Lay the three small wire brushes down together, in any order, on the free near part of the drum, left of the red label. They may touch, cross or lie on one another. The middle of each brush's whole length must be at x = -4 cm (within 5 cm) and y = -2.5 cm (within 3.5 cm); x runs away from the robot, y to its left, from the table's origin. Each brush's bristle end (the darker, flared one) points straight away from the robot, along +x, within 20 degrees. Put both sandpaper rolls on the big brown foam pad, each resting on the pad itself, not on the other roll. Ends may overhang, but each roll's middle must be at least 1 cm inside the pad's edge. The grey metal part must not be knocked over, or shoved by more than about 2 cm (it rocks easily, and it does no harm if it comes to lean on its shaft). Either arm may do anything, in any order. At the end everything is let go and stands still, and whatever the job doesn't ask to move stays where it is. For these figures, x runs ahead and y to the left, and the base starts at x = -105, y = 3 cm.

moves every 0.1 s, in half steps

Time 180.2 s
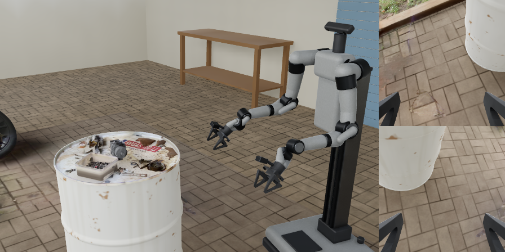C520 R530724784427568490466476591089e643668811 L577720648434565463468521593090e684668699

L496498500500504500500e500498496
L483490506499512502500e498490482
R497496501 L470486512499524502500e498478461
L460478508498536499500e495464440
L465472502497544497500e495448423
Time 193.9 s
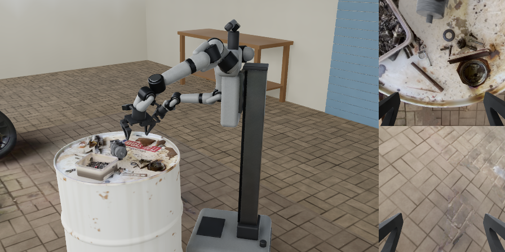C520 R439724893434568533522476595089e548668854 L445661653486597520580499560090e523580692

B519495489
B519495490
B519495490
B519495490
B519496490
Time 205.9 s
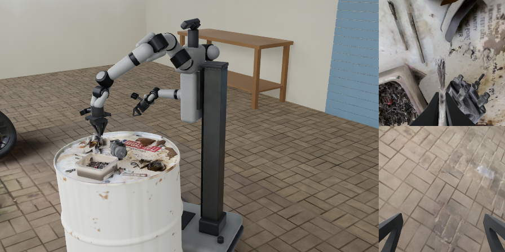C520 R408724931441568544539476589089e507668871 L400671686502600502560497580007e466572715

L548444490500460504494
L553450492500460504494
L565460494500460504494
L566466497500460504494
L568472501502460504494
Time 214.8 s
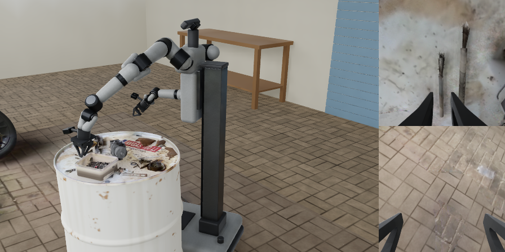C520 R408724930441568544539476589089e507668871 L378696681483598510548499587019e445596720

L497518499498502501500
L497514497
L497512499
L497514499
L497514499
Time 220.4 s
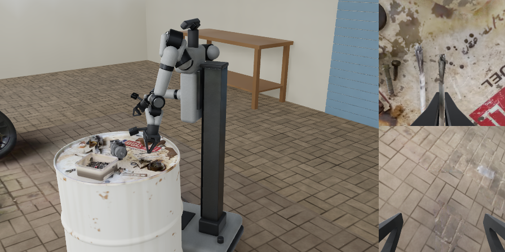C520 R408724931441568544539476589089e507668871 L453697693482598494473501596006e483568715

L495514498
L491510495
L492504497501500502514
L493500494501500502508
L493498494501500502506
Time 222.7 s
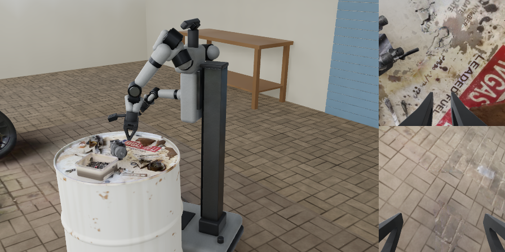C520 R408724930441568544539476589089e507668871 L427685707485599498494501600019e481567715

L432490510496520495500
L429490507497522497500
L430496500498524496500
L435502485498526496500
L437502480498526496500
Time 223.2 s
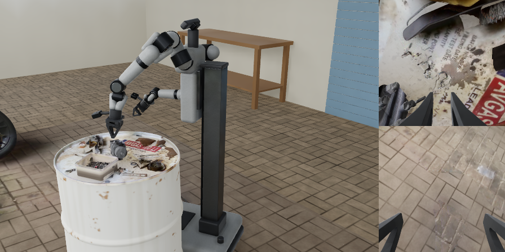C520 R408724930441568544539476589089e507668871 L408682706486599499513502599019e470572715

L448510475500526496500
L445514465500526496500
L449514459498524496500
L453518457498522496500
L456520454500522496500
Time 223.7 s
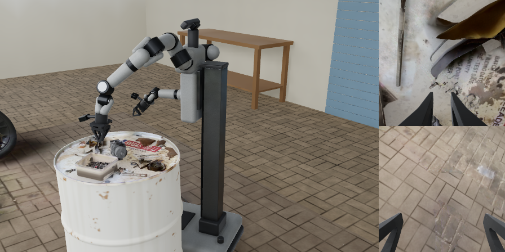C520 R408724930441568544539476589089e507668871 L395684696489599503533501594019e460577716

L458520455501520497500
L474516474499514498500
L483520481499510498500
L481522482499508498500
L483520477499508498500
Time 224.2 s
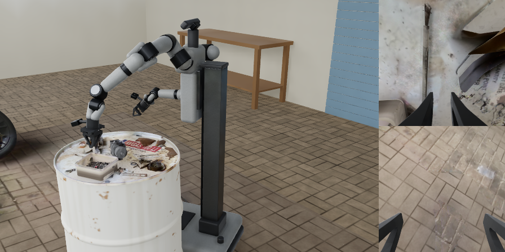C520 R408724930441568544539476589089e507668871 L388688689490599504541500591019e453583718

L488518483499508498500
L490516487499506498500
L491512489
L492512491498504501500e496514495
L493512490498506501500e496514495
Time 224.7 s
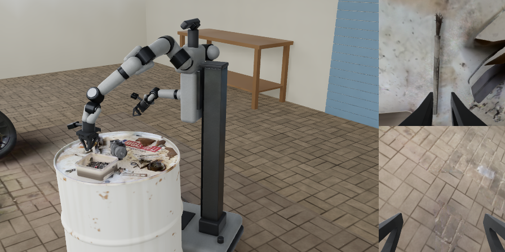C520 R408724930441568544539476589089e507668871 L383690687489599506545500590019e449587718

L502514488499506498500
L507512482498504496500
L500506489
L498506501
L501504502
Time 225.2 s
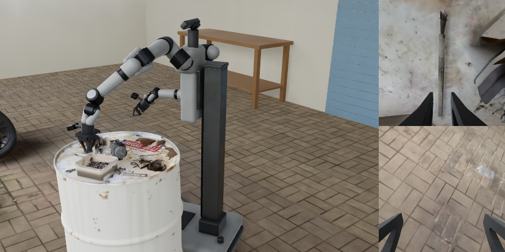C520 R408724931441568544539476589089e507668871 L384692685491599506546499589019e449589718

hold
hold
L501516497
L503528497497504499500
L503532497
L499526498
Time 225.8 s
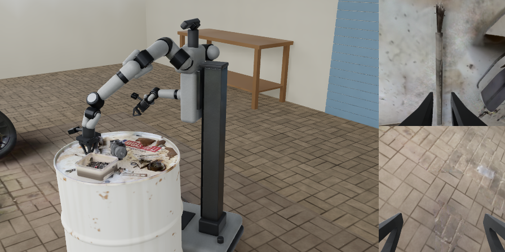C520 R408724931441568544539476589089e507668871 L384696685492599506547499588019e447592719

L498518496
L498516496497502499500
L498514496
L497514499
L498514501
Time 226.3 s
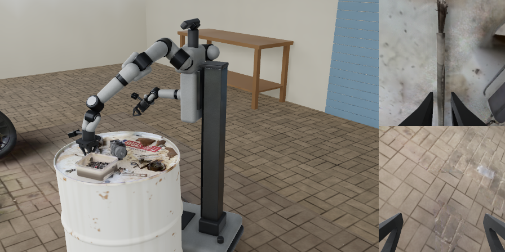C520 R408724931441568544539476589089e507668871 L384700684492600505548499588019e446594719

L498512501
L497506499498502501481
L499506498498502501481
L501506502498500501493
L502506504500500500494
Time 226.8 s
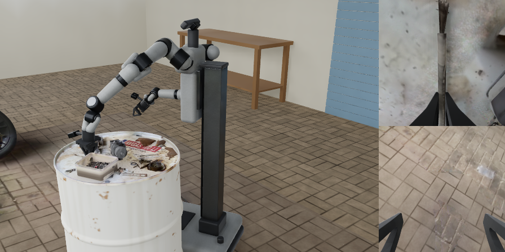C520 R408724931441568544539476589089e507668871 L384700684492600505548500588007e446595719

L500504500498500501494
L500504500
L500504500
L501504502
L502504504
L500504504
L501504502
L501504502
L501504502
L500484504
L500466504
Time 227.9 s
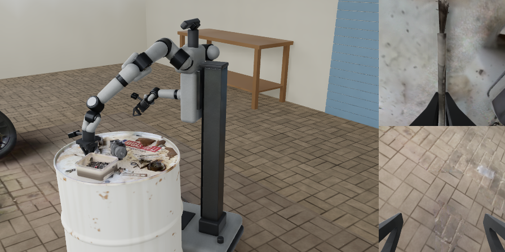C520 R408724931441568544539476589089e507668871 L384700685492600504549500587007e447593719

L498434520500498500494
L490404528499492503494
L497388543496486506494
L508392558496482506494
L532426554498484505494
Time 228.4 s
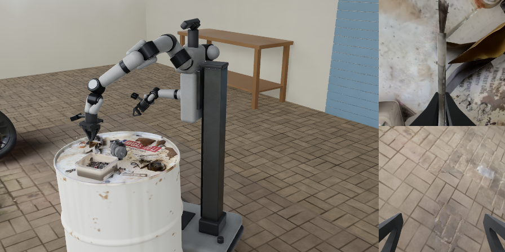C520 R408724931441568544539476589089e507668871 L386681698491600503542501591007e455580717

L545452537498484505494
L561468526498484501494
L541478513498490501494
L536482508500490504494
L554492509500486504494
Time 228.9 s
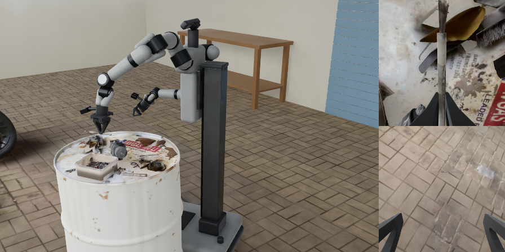C520 R408724931441568544539476589089e508668871 L398677705490600500533503594007e465573715

L573498516501486502494
L542494506499490503494
L537494505500490504494
L552502508500488504494
L574508509501484502494
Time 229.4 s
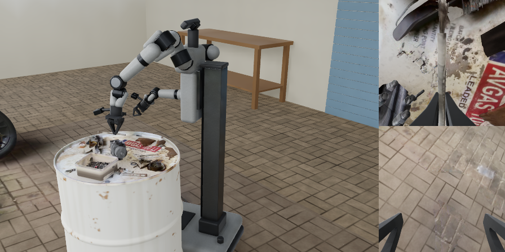C520 R408724931441568544539476589089e508668871 L414680709490599499525503597007e474569715

L544500500499488503494
L539500500499488503494
L549506502500486504494
L574514505503482501494
L547504497501486502494
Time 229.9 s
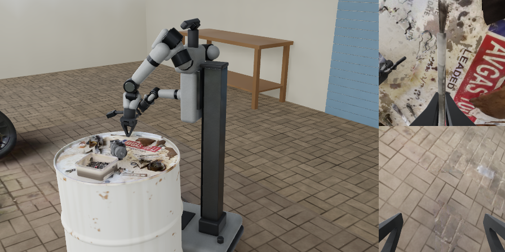C520 R408724931441568544539476589089e508668871 L428683710490599498514503599007e482567715

L541506493501484502494
L551512491501480502494
L575522487501476497494
L547512488500482500494
L539512480501480502494
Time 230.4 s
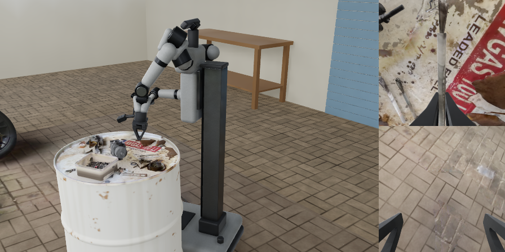C520 R408724931441568544539476589089e508668871 L440686709490599498499502600007e487565716

L545518474503474501494
L560522467501472497494
L545524463499476498494
L527524466501480502494
L523524468502484499494
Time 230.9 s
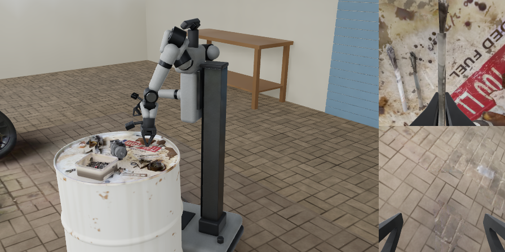C520 R408724931441568544539476589089e508668871 L451692701491599496479502598007e486566716

L518520481504490500494
L513516485503492501494
L514512487502492499494e481502502
L507508490503494501494e483500501
L501510493
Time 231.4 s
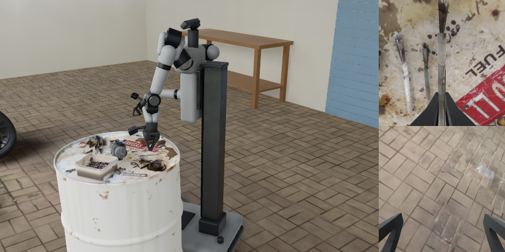C520 R408724931441568544539476589089e508668871 L454696698491600497474501597007e482567716

L499512498
L501514497
L497514499
L499510498
L499504498500498500514
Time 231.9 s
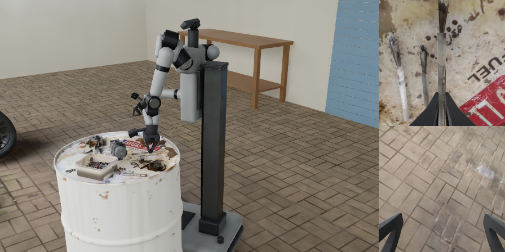C520 R408724931441568544539476589089e508668871 L454699698491600497474501597007e479569715

L499500498500498500511
L498500496500498500509
hold
hold
hold
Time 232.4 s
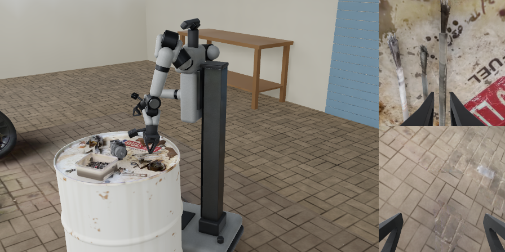C520 R408724931441568544539476589089e508668871 L454699698491600497473501596017e479568715

hold
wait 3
L500480500
L502462499
L493452475504490498500
L491454449506480493500
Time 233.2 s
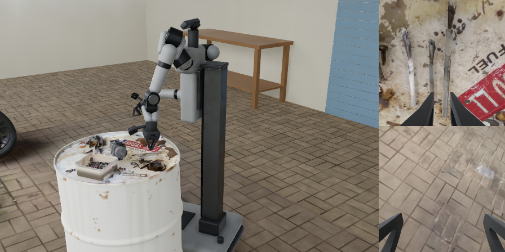C520 R408724931441568544539476589089e508668871 L454693695495600499469500595017e482566716

L487466431509472490500
L494480431512468488500
L500494454509480490500
L497498462509482492500
L494498452515474489500
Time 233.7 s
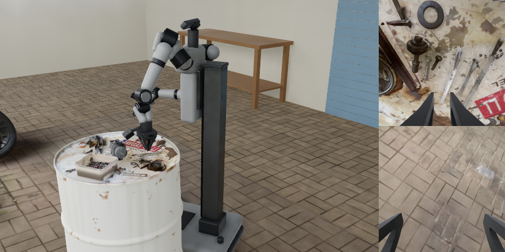C520 R408724931441568544539476589089e508668871 L452688680502600506447496585017e476568715

L492496451508480492500
L498502461509482492500
L499506468516480491500
L493502449509480492500
L499512468508486492500
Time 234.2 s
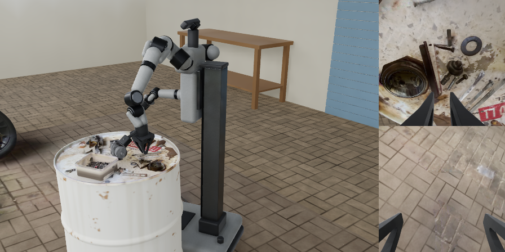C520 R408724931441568544539476589089e508668871 L451686667506599514432494573017e465577715

L497522484508490494500
L500522489507492497500
L499516487505492498500
L502512490505494496500
L499512492504496498500
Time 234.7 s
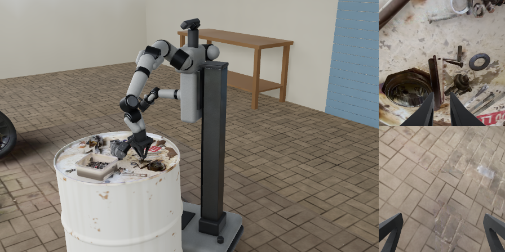C520 R408724931441568544539476589089e508668871 L450689663506598519427492567017e458587714

L501512493504496498500
L504510489505496496500
L505510491503496497500
L504510498
L503506503
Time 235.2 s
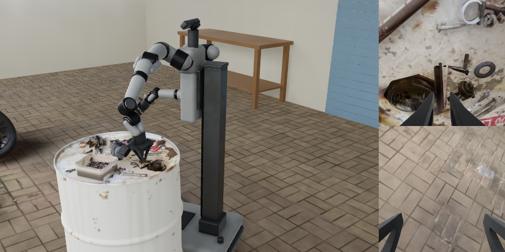C520 R408724931441568544539476589089e508668871 L450691661507598521425492565017e455593715

hold
hold
hold
L500514500
L500526496
L501532497501502497500
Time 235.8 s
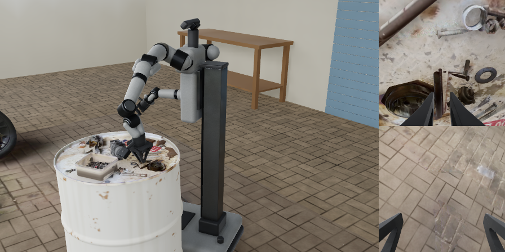C520 R408724931441568544539476589089e508668871 L449694660506598521424491565017e454596715

L501528497
L503518497
L505514498
L504514498
L503516501
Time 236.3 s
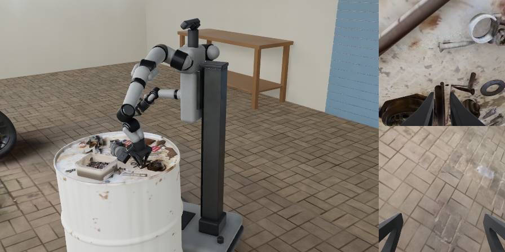C520 R408724931441568544539476589089e508668871 L449698660507597521425491565017e452601715

L504516500
L502512499
L499506498500500500490
L499502498500500500490
hold
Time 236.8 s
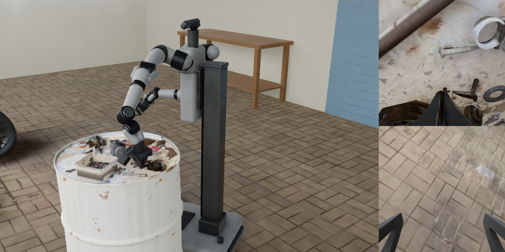C520 R408724931441568544539476589089e508668871 L449700660507597521424491565005e451604715

hold
hold
hold
hold
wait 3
L498482501
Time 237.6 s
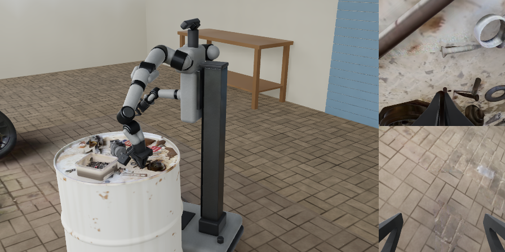C520 R408724931441568544539476589089e508668871 L449700660508597522424492565005e452602715

L498462501
L496442511498512501500
L499426512494526501500
L492436526492534506500
L486454537492538508500
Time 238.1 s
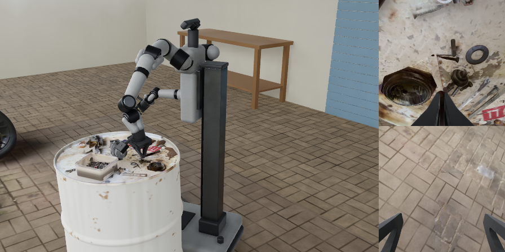C520 R408724931441568544539476589089e508668871 L450689666513597519438493578005e459584715

L487472554493538505500
L481480561494538507500
L484486542496526506500
L486490539495522504500
L486494548493526503500
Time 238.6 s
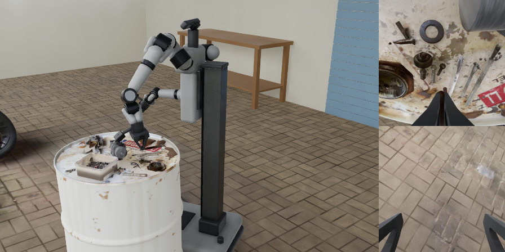C520 R408724931441568544539476589089e508668871 L448686680516598512461495592005e470572715

L482498563498526505500
L479498557496526506500
L482498558495526504500
L483498560495524504500
L479498562496526506500
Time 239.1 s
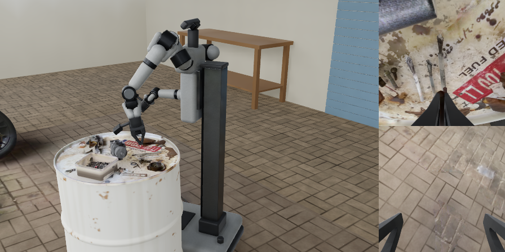C520 R408724931441568544539476589089e507668871 L444686697516598507484495599005e475569715

L482500563495530504500
L483500556497526503500
L482500558498526505500
L484500564496528506500
L483502566498526505500
